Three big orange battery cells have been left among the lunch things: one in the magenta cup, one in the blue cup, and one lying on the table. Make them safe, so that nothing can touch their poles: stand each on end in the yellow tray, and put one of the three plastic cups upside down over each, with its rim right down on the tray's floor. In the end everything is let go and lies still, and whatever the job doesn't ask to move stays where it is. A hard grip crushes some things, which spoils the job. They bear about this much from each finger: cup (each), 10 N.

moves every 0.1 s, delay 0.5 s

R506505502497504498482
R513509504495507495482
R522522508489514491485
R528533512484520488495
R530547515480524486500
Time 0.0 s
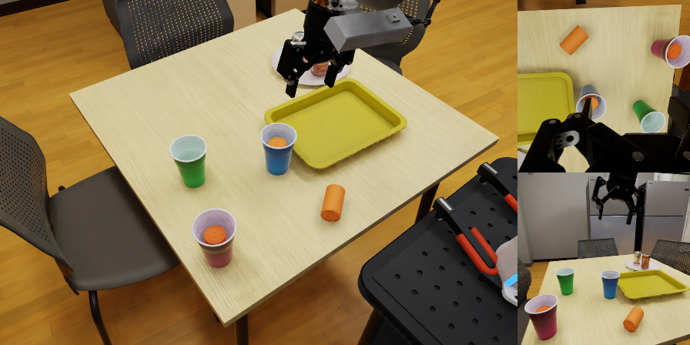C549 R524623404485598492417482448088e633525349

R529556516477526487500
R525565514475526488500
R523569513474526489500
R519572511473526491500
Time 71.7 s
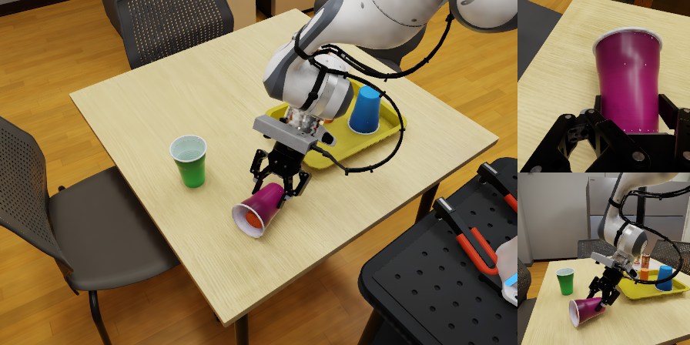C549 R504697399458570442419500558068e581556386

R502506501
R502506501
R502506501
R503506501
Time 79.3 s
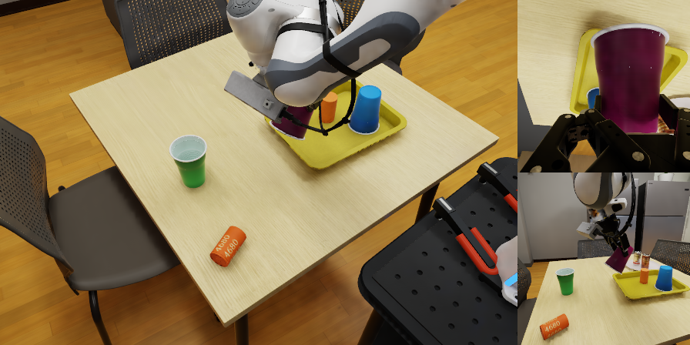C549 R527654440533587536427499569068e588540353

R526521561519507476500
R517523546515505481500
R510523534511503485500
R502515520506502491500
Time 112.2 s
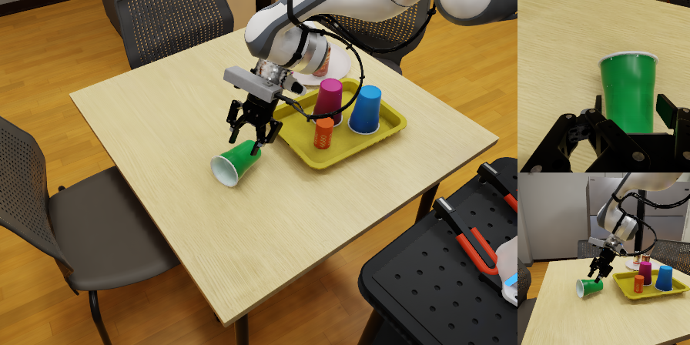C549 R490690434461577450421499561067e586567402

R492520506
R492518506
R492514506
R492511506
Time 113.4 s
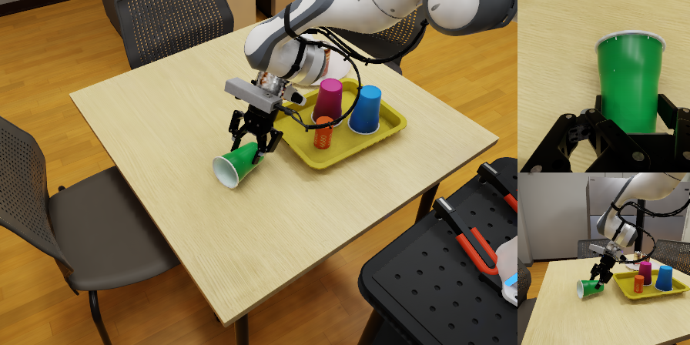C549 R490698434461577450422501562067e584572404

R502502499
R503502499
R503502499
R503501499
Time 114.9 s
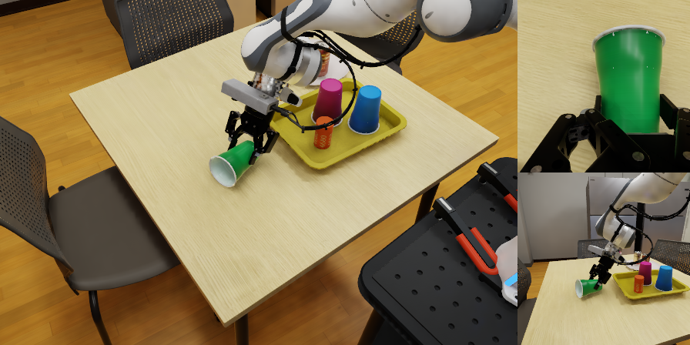C549 R488700435461578450421500561067e583575404

R501504500
R501504500
R501504500
R501504500
R500504500
R500504500
R500504500
R500503500
R500503500
R500503500
R500503500
R500503500
R500503500
R500503500
R500502500
R500502500
R500502500
R500502500
R500502500
R500503500
R500504500
R500504500
R500504500
R500504500
R500504500
R500504500
R500504500
R500504500
R500504500
R500504500
R500504500
R500504500
R500504500
R499504500
R499493500
R499483499
R501465500502501499500
R502448500504502497500
R510426502510503492500
R518410503516504488500
R529408504522505483500
R538413504526507480500
R548426505529508478500
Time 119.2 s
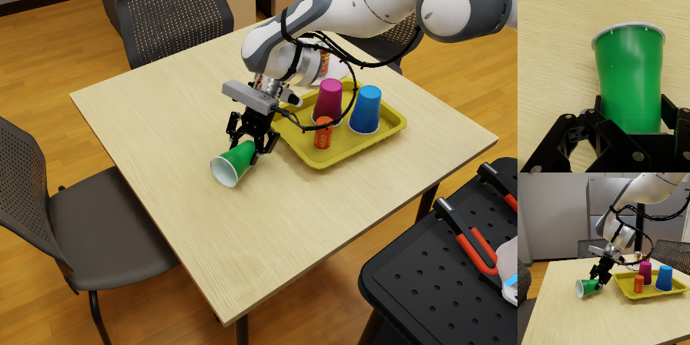C549 R489699435462578450421501561067e583573403

R554437506529508477500
R558449508529508477500
R559456510528508478500
R560463510527508478500
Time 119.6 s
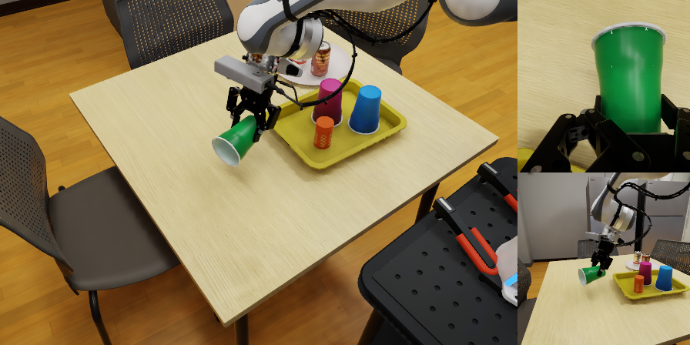C549 R492681440474590465422502562067e585560394

R561468510525508477500
R560474509524507477500
R558479509524507476500
R553487508524507476500
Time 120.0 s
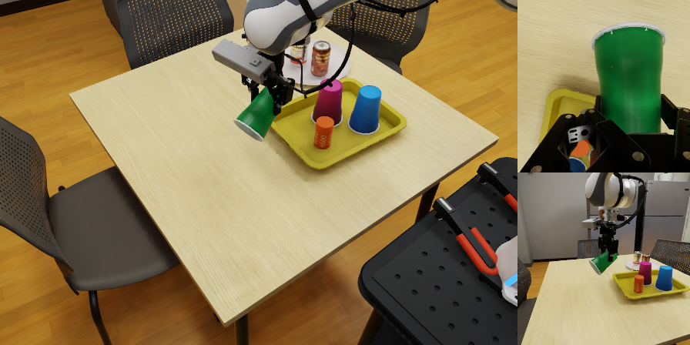C549 R507665446501600497426502567067e588546379

R549494507524507475500
R540505507522506476500
R534514507520505477500
R524520505515504482500
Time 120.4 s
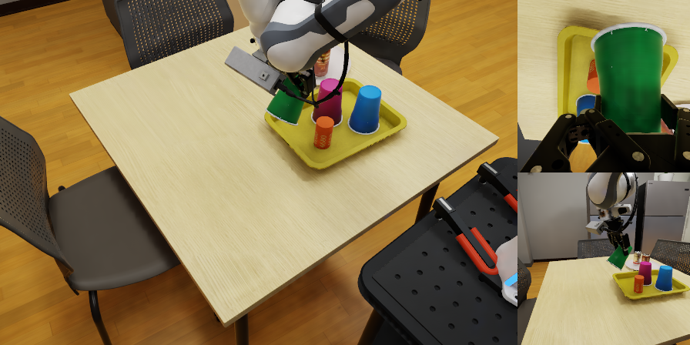C549 R525658453529592526431502573067e589542371

R516522505512503486500
R506513504507502493500
R500504502503502497500
R496496500
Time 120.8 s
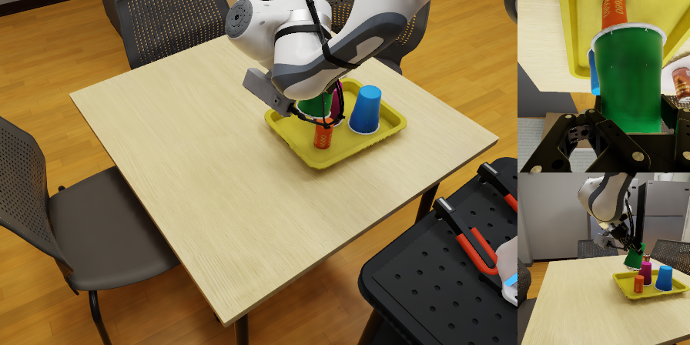C549 R541657457554571544436501577067e585545367

R495492498
R495492496
R496493495
R497495494
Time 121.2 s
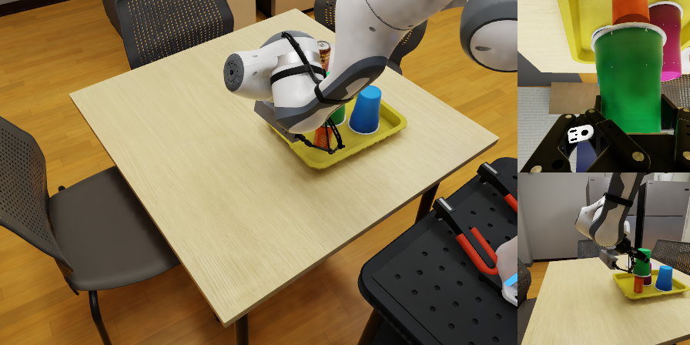C549 R548665458565556551438501578067e576552365

R499497493
R500499493
R501500493
R501501495
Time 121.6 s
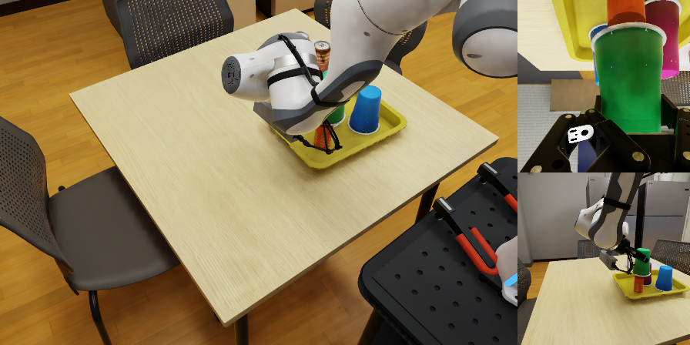C549 R547664460566554552438499579067e575554365

R502502496
R503502498
R503502499
R503502500
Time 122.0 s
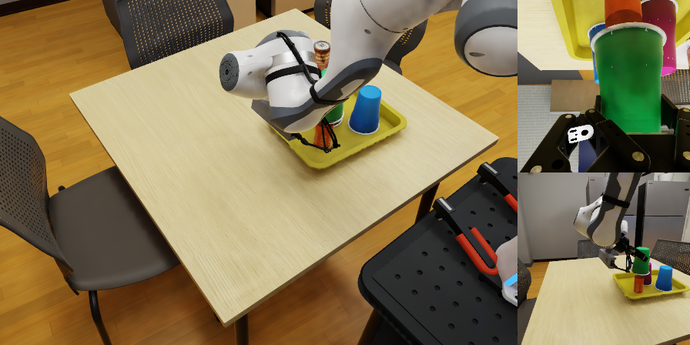C549 R546663459566555552439499579067e575553365

R502502500
hold
hold
hold
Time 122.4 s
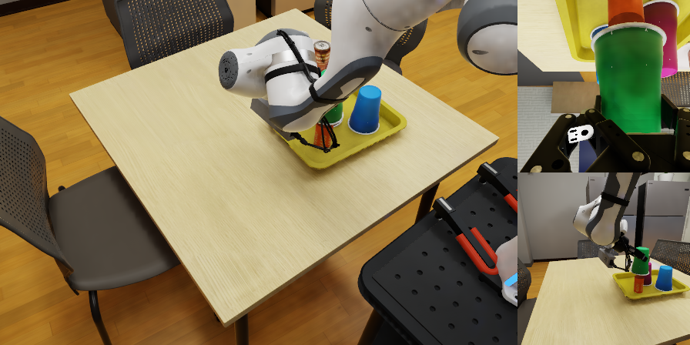C549 R546663458566556551439500579067e576553365

hold
hold
hold
hold
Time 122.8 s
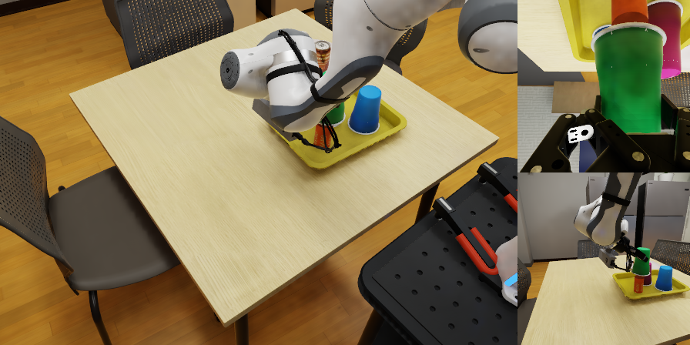C549 R547663458566556550439501580067e576552365

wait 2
R496508500503499497500
R493515500505499494500
R493529500505500494500
R492541502506500494500
R492545505506501496500
R492546506506501498500
R493541508505501499500
R494536509504501499500
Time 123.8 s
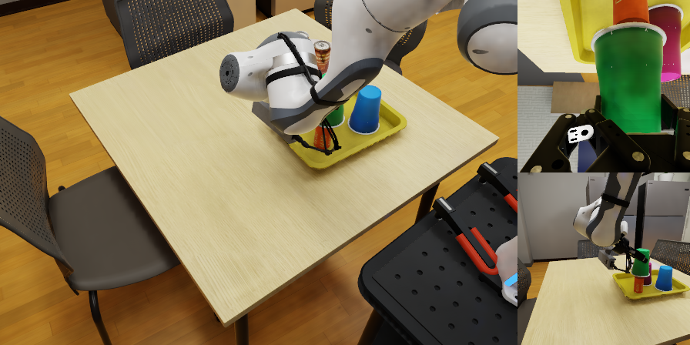C549 R546665457566556550439502579067e575554365

R494532509504502500500
R494530508504502500500
R494525507504502500500
R494522506503501500500
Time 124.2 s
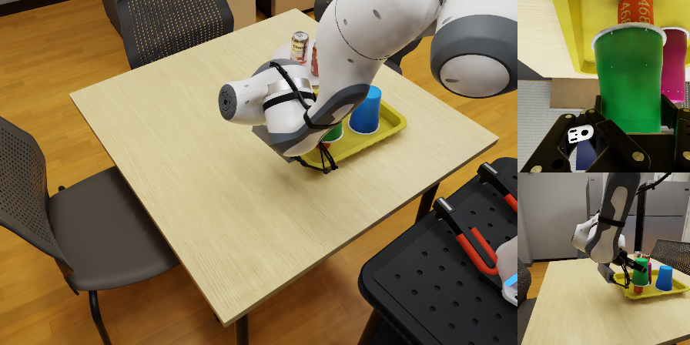C549 R546677456568552552438503578067e569561365

R494515505503501500500
R494510505503501500500
R494507505503502501500
R495506505503502501500
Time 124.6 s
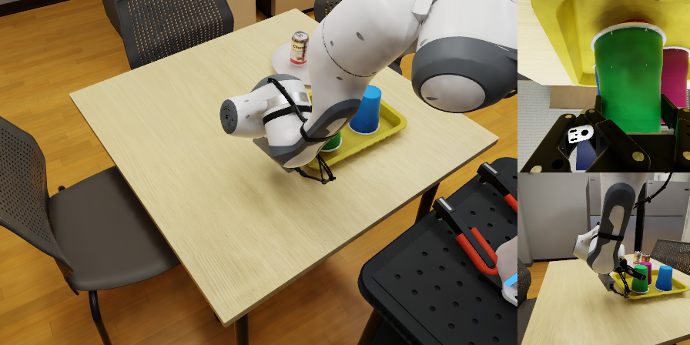C549 R546685457568551552438502578067e566567367

R495506505503501501500
R496506504503501500500
R496506503503501500500
R497504503
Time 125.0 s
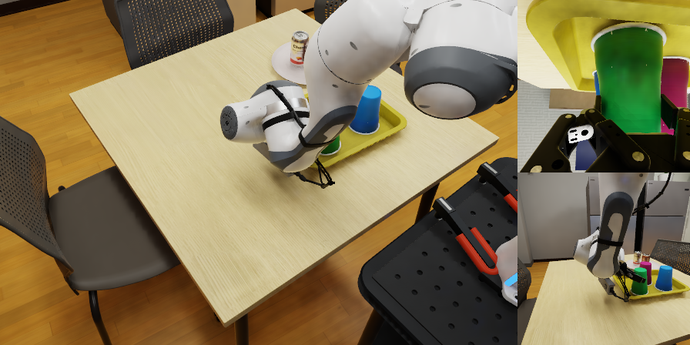C549 R546689457568551552438503578067e565570367

R498502502
R500502501
hold
R501502500
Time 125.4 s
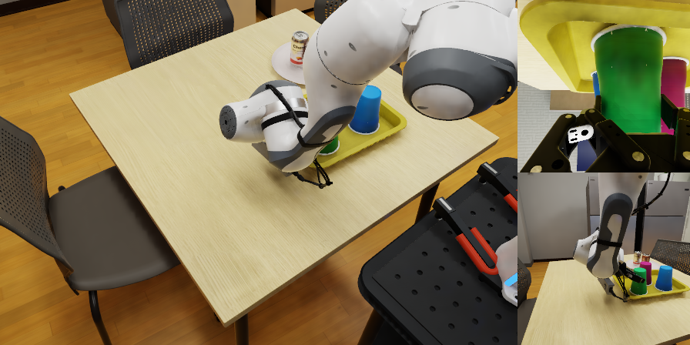C549 R546689457568551552438501579067e564570367

R501502500
R501502500
R501502500
R501502500
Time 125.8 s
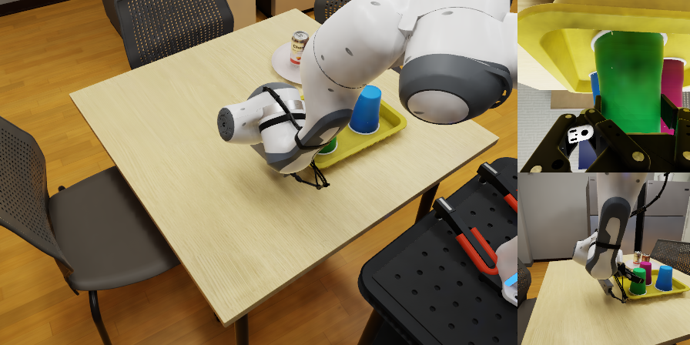C549 R545690458568550553439500579067e563572367

R501502500
R501502500
R501502500
R501502500500500500521
R501502499500500500521
R501501500500500500518
R500497501500499500509
R498494501
R498493501
R499493500
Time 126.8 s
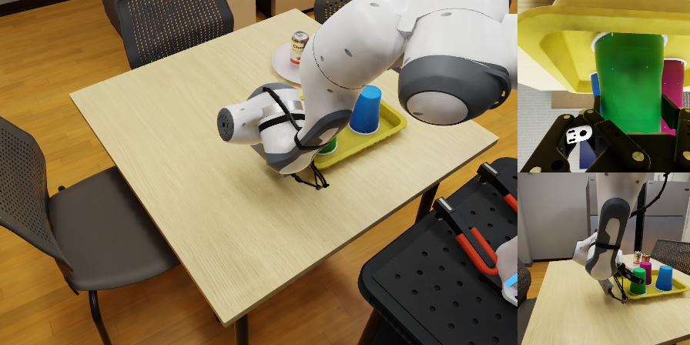C549 R545690458569550553439500579074e563572367

R501494499
R501495499
R502495498
R502496498
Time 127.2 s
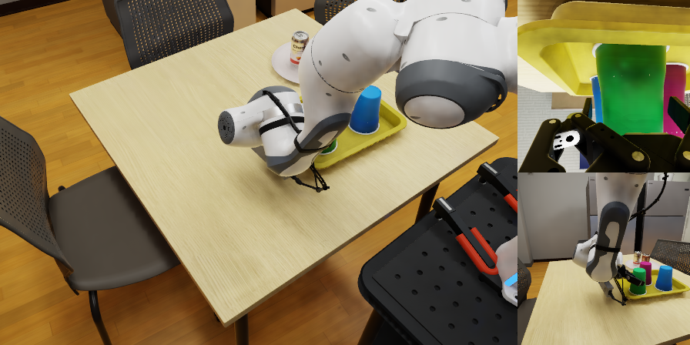C549 R545692458569550553439500579088e563573368

R498488494
R493480491
R485463484
R479450479
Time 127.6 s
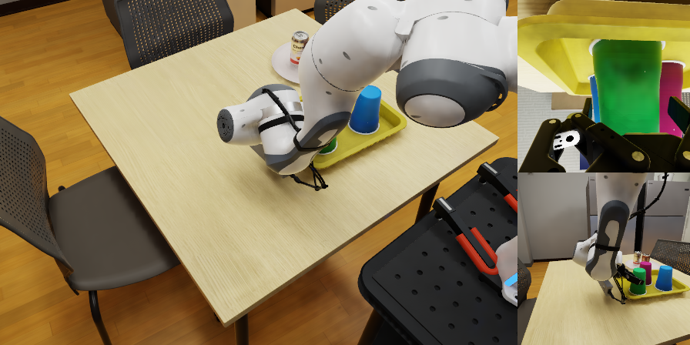C549 R544691458568550553439499579088e563573367

R477436477496500502500
R477427478493501507500
R482426481490501510500
R488428483488502512500
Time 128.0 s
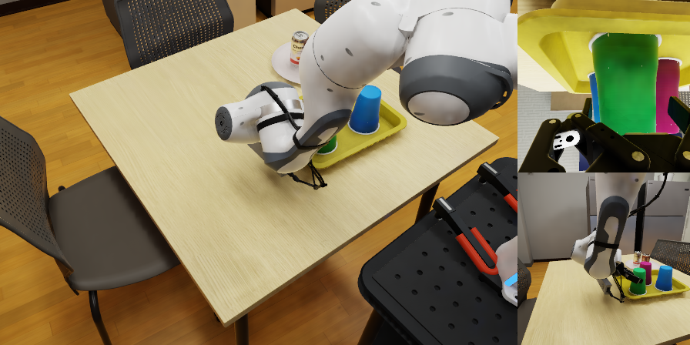C549 R543688457568551553439499579088e564571366

R495444484489502510500
R499458485491502508500
R503479488494502504500
R505495490496502501500
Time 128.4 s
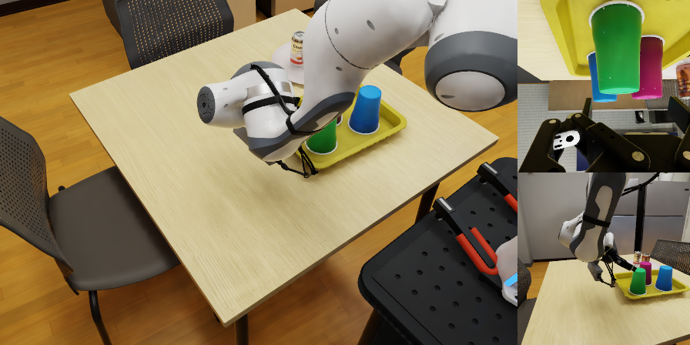C549 R534670452565554553437498578088e569561363

R505504492497502499500
R504506493497501499500
R502505494
R500504495
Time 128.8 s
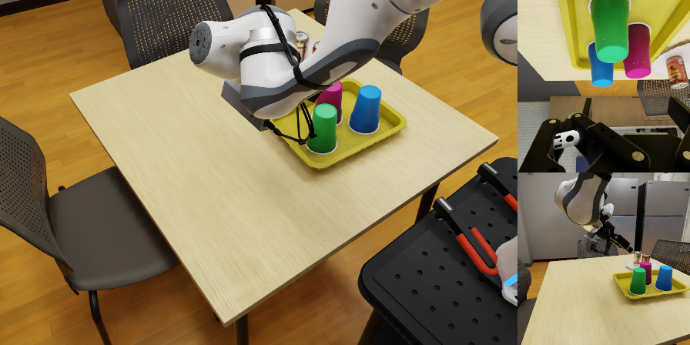C549 R530651449558565548438498578088e579549363

R499503496
R500502498
hold
hold
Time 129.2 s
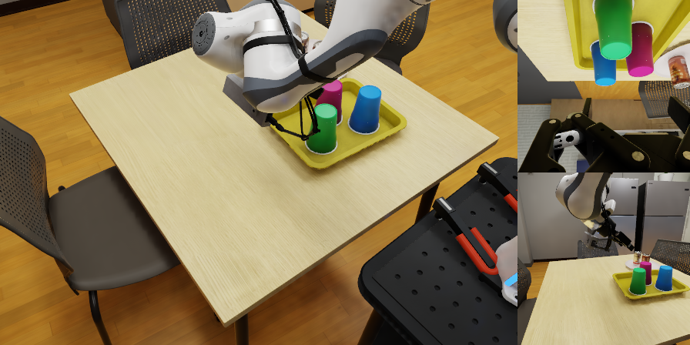C549 R531650448558566547438499579088e581547362

hold
hold
hold
hold
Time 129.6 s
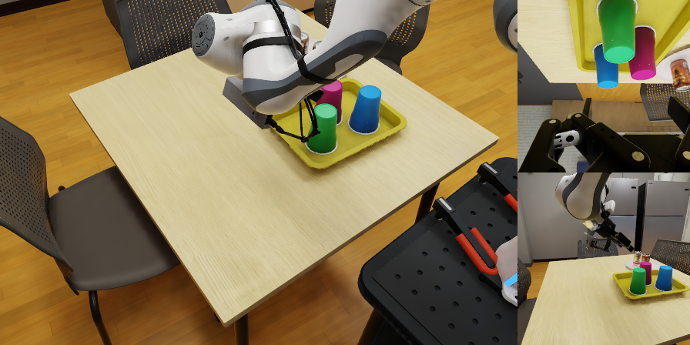C549 R531651447558567546438500579088e581547362

R498499500
R498499500
R498499501
R499499501
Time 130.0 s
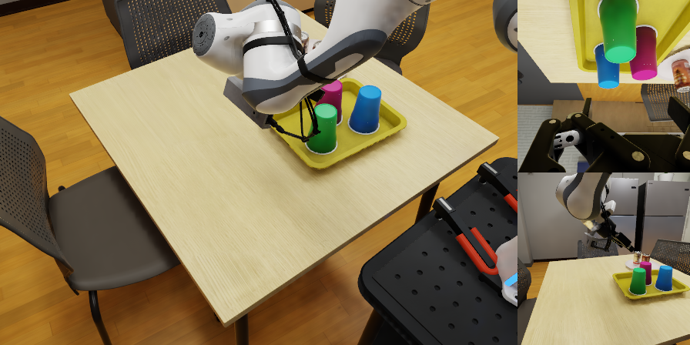C549 R531651447559567545439500579088e581547363

hold
hold
hold
hold
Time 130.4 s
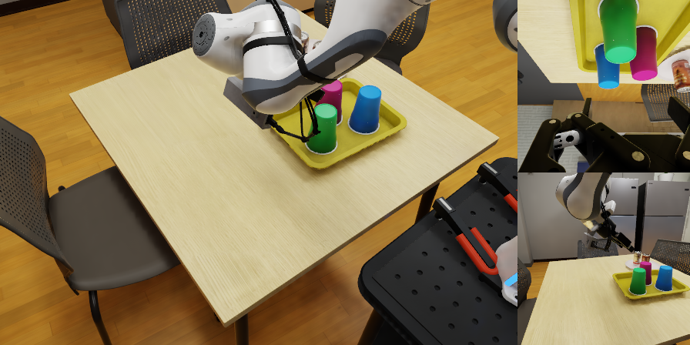C549 R531651447559567545439500579088e581547363

hold
hold
hold
hold
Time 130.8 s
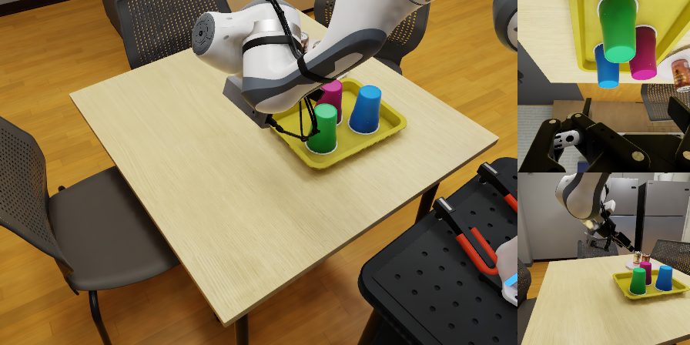C549 R531651447559567545439500579088e581547363

done
